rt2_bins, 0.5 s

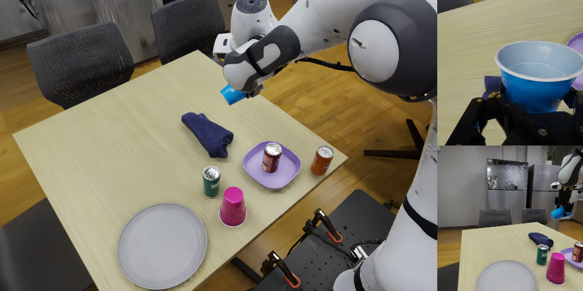R 619 -185 259, 23 -22 -95, -96 13 -26, 73. Camera 79 390 907, 48 -42 -77, -66 -75 0

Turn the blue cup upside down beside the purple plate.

0 94 86 127 200 117 120 43
